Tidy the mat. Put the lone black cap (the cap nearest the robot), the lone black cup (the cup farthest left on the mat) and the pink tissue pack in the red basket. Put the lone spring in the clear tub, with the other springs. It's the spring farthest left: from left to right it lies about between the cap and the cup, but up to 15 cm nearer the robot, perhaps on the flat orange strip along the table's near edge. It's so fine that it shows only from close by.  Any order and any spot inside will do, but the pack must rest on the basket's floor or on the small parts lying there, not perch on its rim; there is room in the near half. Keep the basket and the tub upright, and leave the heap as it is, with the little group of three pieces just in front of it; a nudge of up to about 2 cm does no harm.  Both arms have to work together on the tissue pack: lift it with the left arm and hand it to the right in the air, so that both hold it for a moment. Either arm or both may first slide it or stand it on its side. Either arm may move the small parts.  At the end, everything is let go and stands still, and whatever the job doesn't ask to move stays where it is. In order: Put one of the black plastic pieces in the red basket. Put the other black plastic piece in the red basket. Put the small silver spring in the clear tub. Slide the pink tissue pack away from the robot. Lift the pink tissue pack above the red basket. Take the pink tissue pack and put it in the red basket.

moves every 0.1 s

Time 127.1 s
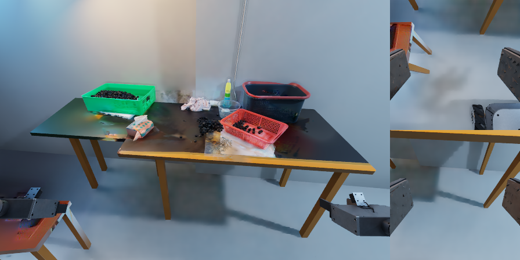C534 R613631343501561580600500500078e612608195 L387633337497583555600502502078e385624223 E500534

R496501501500499500500e501501502
R484504505499496502500e503506508 L503498501
R470508510498492504500e505512517 L503498501
R455511514497488505500e507517525 L503498500
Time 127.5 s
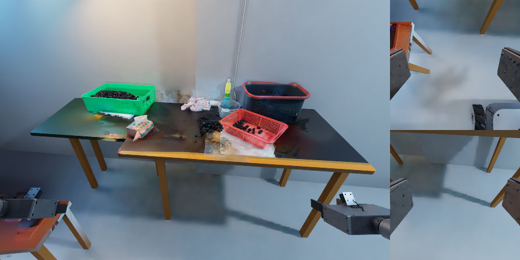C534 R605634345492563577600503507078e614612200 L386633337497584555600502502078e385624223 E500534

R442514516496485506500e509521533 L503498500
R430514516496481506500e510523540 L503498500
R421513514495477504500e510524548 L502498500
R415511510494474503500e509524557
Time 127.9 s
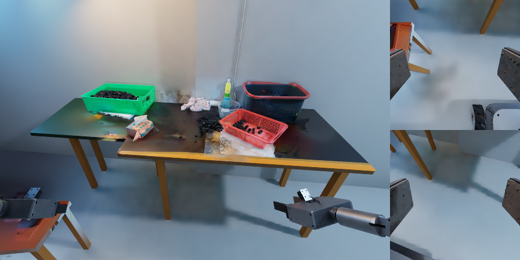C534 R574642350466568565593512536078e617621218 L386633337497584555600502502078e385624223 E500534

R412508504495471501500e508521563
R413506498496469498500e506517568
R419505493496468495500e504512574
R428504489496467492500e501506578
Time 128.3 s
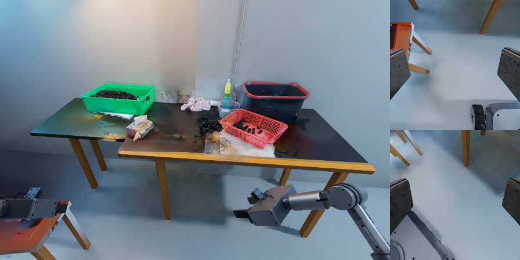C534 R539647348446575537567513573078e619627247 L387633337497583555600502502078e385624223 E500534

R440503487497467489500e497500580
R453502488498468487500e495493579
R466502491499470485500e493486577
R479499496500472483500e490479575
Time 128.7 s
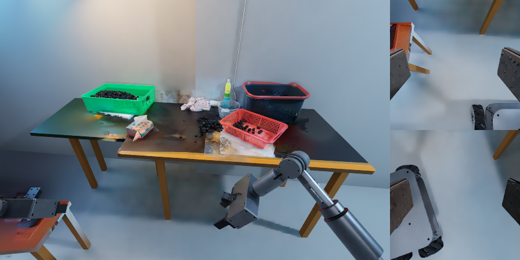C534 R522650343453588509528506596078e616624280 L387633337497583555600502502078e385624223 E500534

R491496501501475481500e488474570
R500492507502479481500e488470564
R506488512502482482500e488467557
R510485515502484483500e487466550
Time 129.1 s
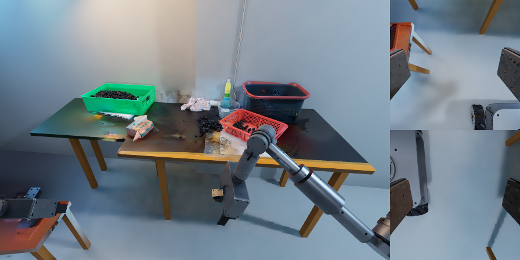C534 R523647346479598499498501600078e611612306 L387633337497583555600502502078e385624223 E500534

R512483516502487484500e487467542
R512482516501491486500e489470534
R510482514501493490500e491475526
R507486510502495493500e494481517
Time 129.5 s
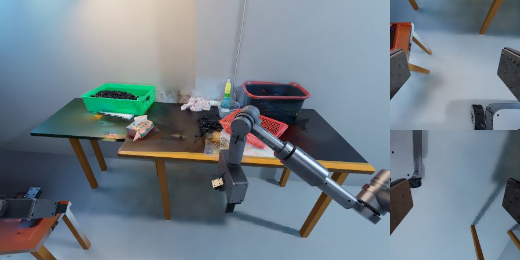C534 R528640352497600500486500599078e607600319 L387633337497583555600502502078e385624223 E500534

R503491505501497496500e496489510
R500496501e498495504
hold
hold
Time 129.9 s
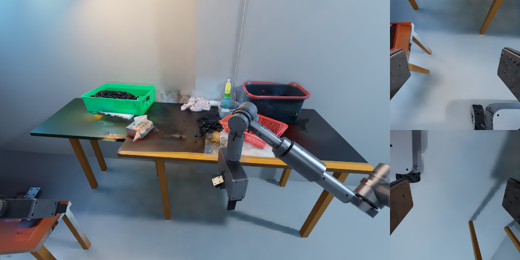C534 R529639353500600500484500599078e606598322 L387633337497583555600502502078e384624223 E500534

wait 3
B505502499
B510503499
B514505499
B517506499
B517507500
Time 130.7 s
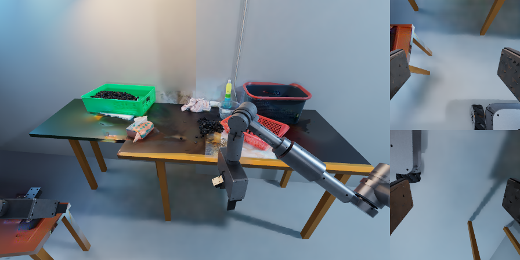C534 R529642354500600500485500599078e606601322 L387636339498583555600502501078e384628225 E500534

B517507499
B517507499
B518506499
B518506499
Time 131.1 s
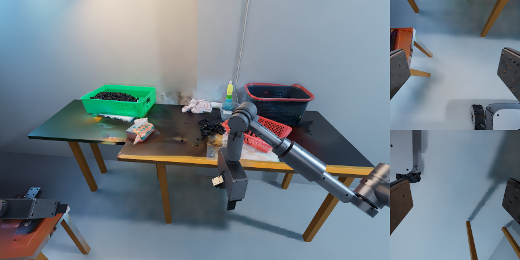C534 R529642352500600500484500599078e605601321 L386636338498583555600502502078e384628224 E500534

B518506500
B518507500
B517507499
B517507499
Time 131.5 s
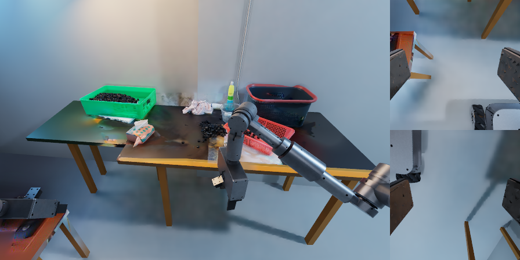C534 R527639354500600500485500599078e604598322 L385634340498583555600502501078e381625226 E500534

B517507500
B518507500
B518507499
B518507499
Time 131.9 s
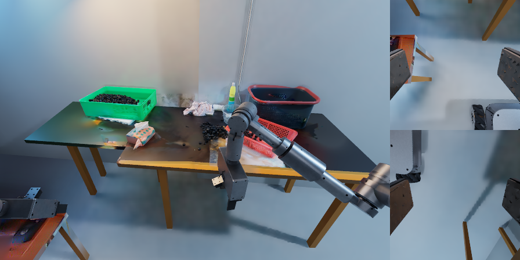C534 R529643354500600500484500599078e606602322 L387637339498583555600502502078e385628225 E500534

B518506500
B517506500
B517506499
B517507499
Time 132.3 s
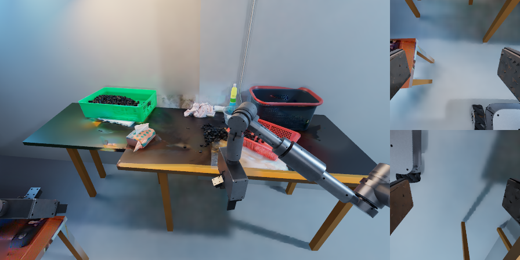C534 R527639354500600500485500599078e603598322 L384633340498583555600502501078e381625226 E500534

B517507499
B518507499
B518507500
B518507499
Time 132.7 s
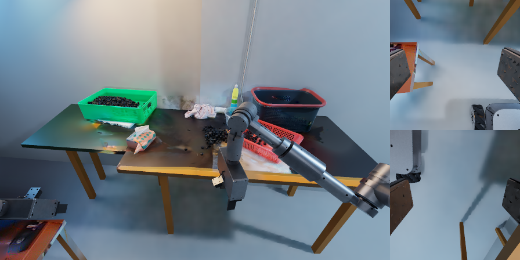C534 R529643357500600500483500599078e606602326 L386637341497583555600502502078e385628227 E500534

B518507499
B517506499
B517506499
B517506500
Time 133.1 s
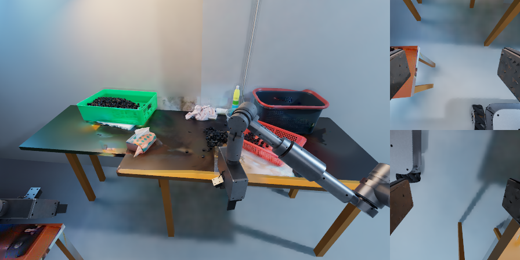C534 R526643353500600500484500599078e603601321 L384637337498583555600502502078e381628223 E500534

B518507500
B518507499
B518507499
B518507500
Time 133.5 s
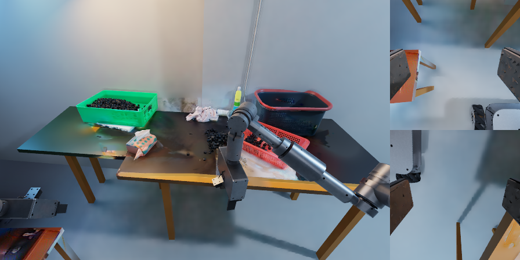C533 R527639351500600500485500599078e604598319 L385633338498583555600502501078e381624224 E500534

B517507500
B517507499
B517507499
B517506499
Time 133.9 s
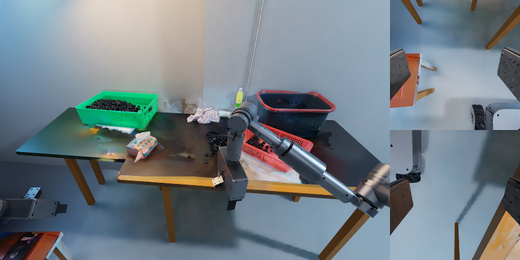C534 R528640355500600500484500599078e605599323 L386634339498583555600502502078e383626225 E500534

B518506499
B518506500
B518507500
B518507499
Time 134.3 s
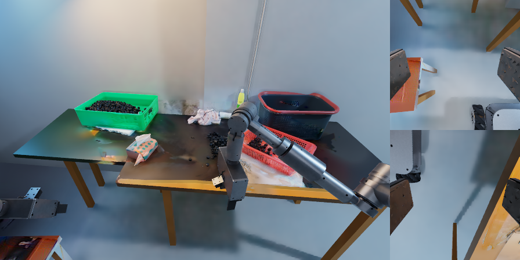C534 R528641352500600500485500599078e605600320 L386635339498583555600502501078e382626225 E500534

B517507499
B517507500
B517507500
B518507499
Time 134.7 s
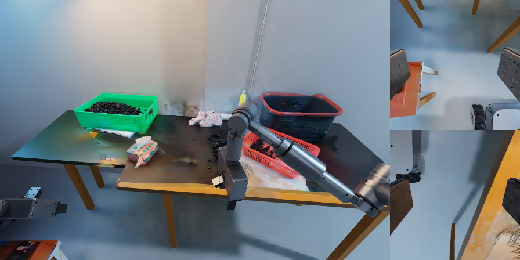C534 R524640356500600500484500599078e601599324 L381634341498583555600502502078e379625227 E500534

B518507499
B518506499
B518506500
B517506500
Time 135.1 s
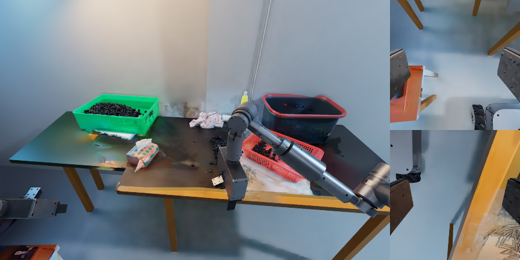C533 R524639350500600500486500599078e600598317 L382633338499583555600502500078e377624224 E500534

B517507499
B517507499
B517507499
B518507499
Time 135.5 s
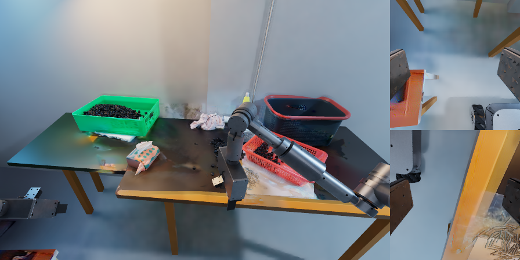C533 R529643354500600500485500599078e605602322 L386637341498583555600502501078e383628227 E500534

B518507500
B518507500
B518507499
B517506499
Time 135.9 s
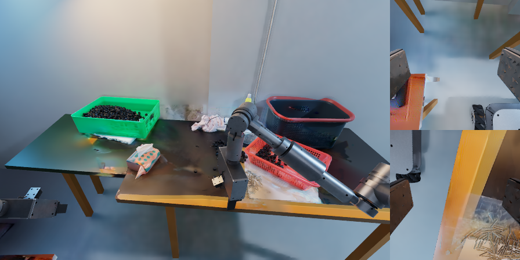C534 R528641353500600500485500599078e605600321 L386635339498583555600502501078e382627225 E500534

B517506499
B517506500
B517507500
B518507499
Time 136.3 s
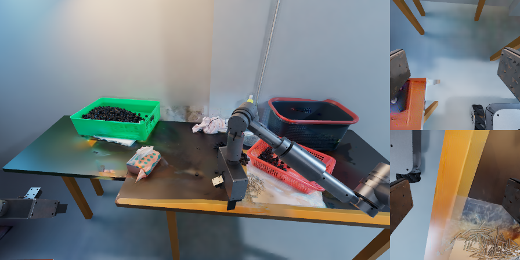C533 R527641353500600500484500599078e604600322 L385635338497583555600502502078e383626224 E500534

B518507499
B518507500
B518507500
B517507499
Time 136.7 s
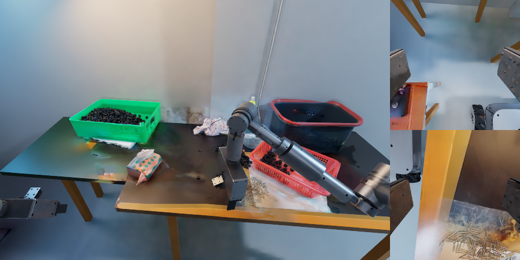C533 R527640354500600500485500599078e603599322 L384634340498583555600502501078e381626227 E500534

B517507499
B517506499
B517506499
B518506500
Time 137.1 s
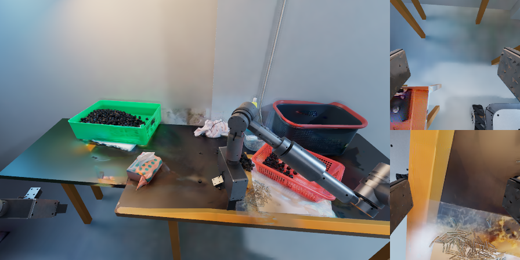C534 R524642351500600500484500599078e601601319 L381637336498583555600502502078e379628222 E500534

B518507500
B518507499
B518507499
B517507499
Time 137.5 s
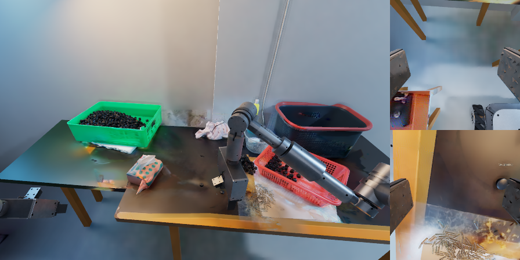C534 R528639354500600500485500599078e605598322 L386633341498583555600502501078e382625227 E500534

B517507500
B517507500
B518507499
B518506499
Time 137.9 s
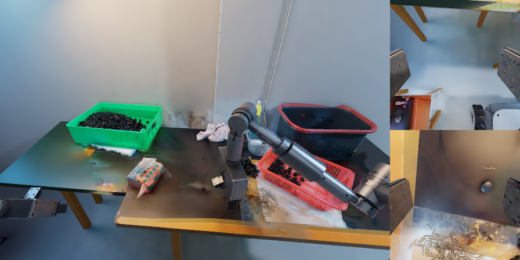C534 R529636355500600500485500599078e606595322 L387630341498583555600502501078e383622227 E500534

B518506499
B517506499
B513505499
B508504500
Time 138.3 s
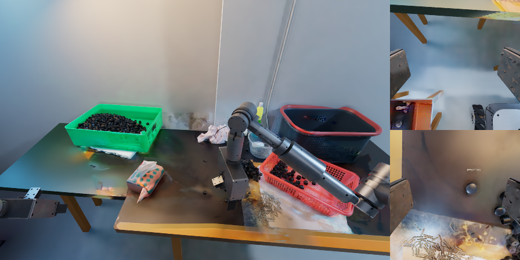C533 R530642352500600500484500599078e607601321 L387636338498583555600502502078e385627223 E500534

hold
hold
hold
hold
R502501504500500500460
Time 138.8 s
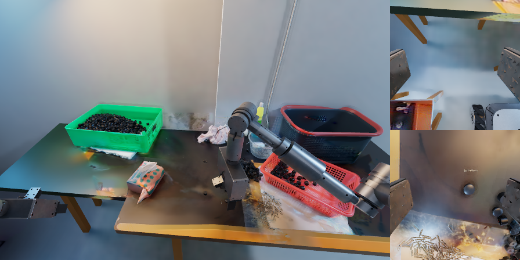C535 R527644350500600500484500599069e604603319 L385638334497583555600502502078e383630220 E500534

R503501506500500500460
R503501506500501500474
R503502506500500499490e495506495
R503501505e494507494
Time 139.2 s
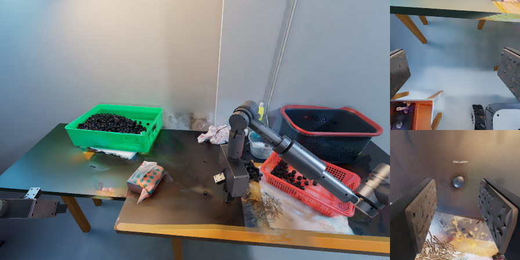C535 R529644354501600500484500599035e604603319 L385638334497583555600502502078e383630220 E500534

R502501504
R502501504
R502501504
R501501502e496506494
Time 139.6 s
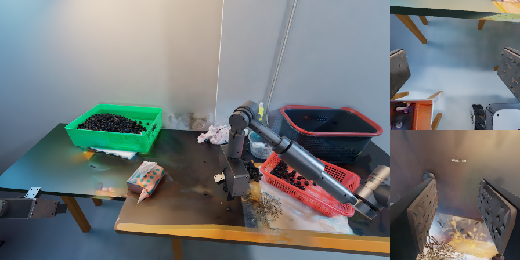C535 R529645355501600500484500599034e603604318 L385638334497583555600502502078e383630220 E500534

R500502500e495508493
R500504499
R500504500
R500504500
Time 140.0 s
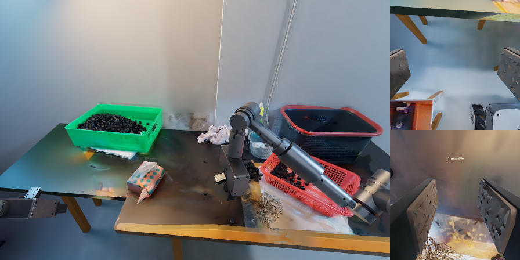C535 R529646355501600500484500599034e602606316 L385638334497583555600502502078e383630220 E500534

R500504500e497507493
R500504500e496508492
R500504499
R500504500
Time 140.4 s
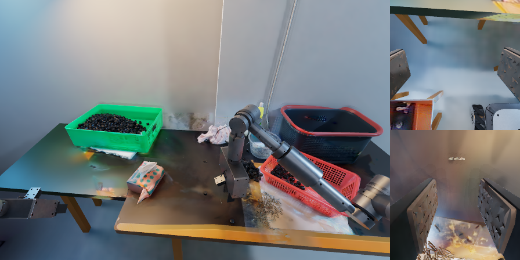C535 R530648355501600500484500599034e601608314 L385638334497583555600502502078e383630220 E500534

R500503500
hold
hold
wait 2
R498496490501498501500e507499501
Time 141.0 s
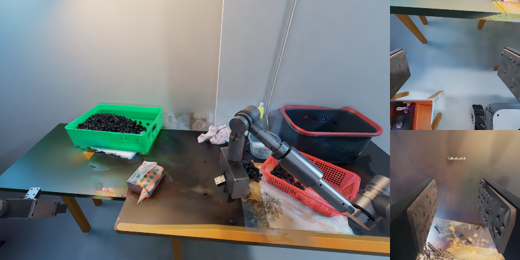C535 R529648354501600500483500599034e602608314 L385638334497583555600502502078e383630220 E500534

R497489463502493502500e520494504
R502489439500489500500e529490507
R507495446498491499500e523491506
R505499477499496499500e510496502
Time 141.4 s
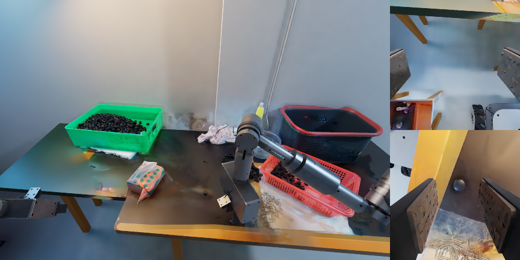C535 R530646333500600499471501596034e610606316 L385638334497583555600502502078e383630220 E500534

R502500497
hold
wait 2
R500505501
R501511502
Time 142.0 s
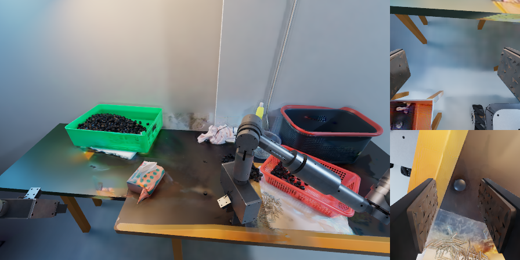C535 R530647334500600500471500596034e611606316 L385638334497583555600502502078e383630220 E500534

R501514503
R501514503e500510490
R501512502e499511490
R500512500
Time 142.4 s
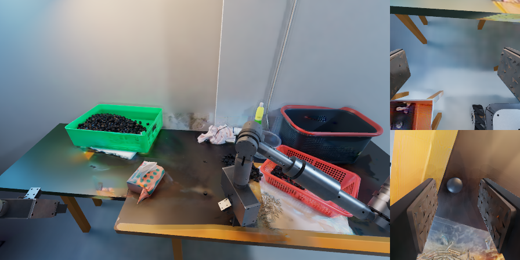C535 R531653336501600500472500596034e612609313 L385638334497583555600502502078e383630220 E500534

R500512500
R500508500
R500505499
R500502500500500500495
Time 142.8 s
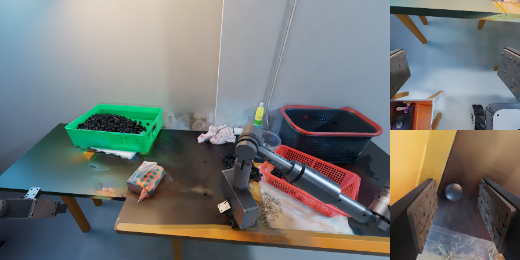C535 R531655336500600500472500596033e612610312 L385638334497583555600502502078e383630220 E500534

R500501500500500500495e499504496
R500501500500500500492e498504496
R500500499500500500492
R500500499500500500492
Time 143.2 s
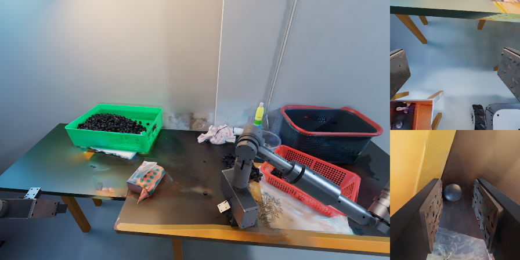C535 R531655336500600500472500596024e611611311 L385638334497583555600502502078e383630220 E500534

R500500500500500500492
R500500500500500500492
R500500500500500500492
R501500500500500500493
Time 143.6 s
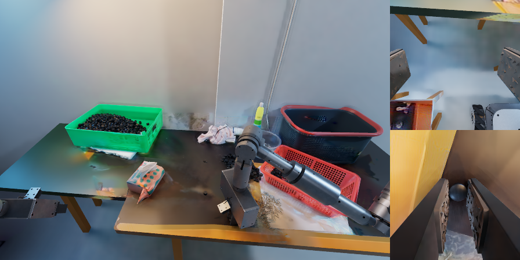C535 R531655336500600500472500596014e611611311 L385638334497583555600502502078e383630220 E500534

R500500500500500500494
R500500500500500500495
R500500500500500500495
R500500500500500500495
R500494500500500500506
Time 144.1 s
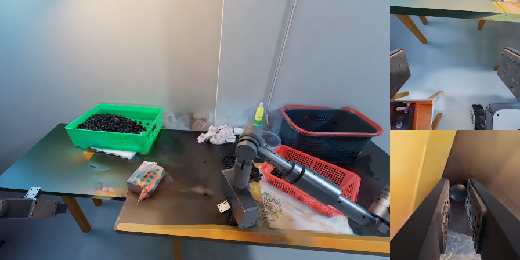C535 R531655336500600500472500596013e611610311 L385638334497583555600502502078e383630220 E500534

R500488500
R500489500
R500489501
R500486500
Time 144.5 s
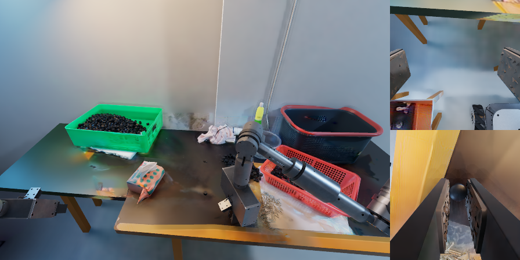C535 R531651335501600500471501596013e610610312 L385638334497583555600502502078e383630220 E500534

R500485500e493501500
R500486501e492502499
R499486500
R499485500
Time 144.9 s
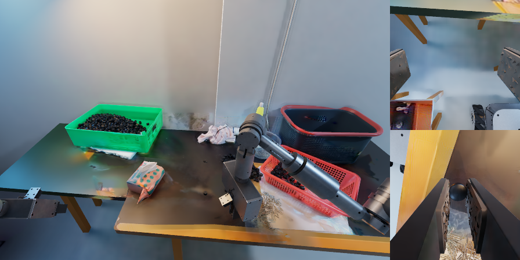C535 R531645336501600500472501596013e608609313 L385638334497583555600502502078e383630220 E500534

R500488500
R500494500
hold
hold
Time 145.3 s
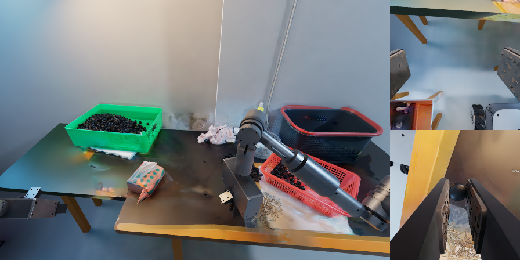C535 R531643336501600500471500596013e609608313 L385638334497583555600502502078e383630220 E500534

hold
R514497510500507500500e510498500
R552488535499525500500e534494498
R598476557498543500500e560488494
R632466560498554499500e576481487
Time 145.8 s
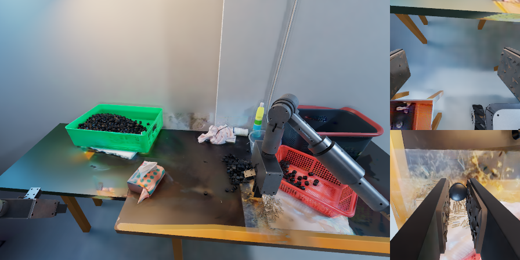C535 R559635352500600498517502598013e624605312 L385638334497583555600502502078e383630220 E500534

R641458547500554499500e577475482
R624458530502545499500e566473480
R579470513502528499500e541481485
R531487504501511499500e515492494
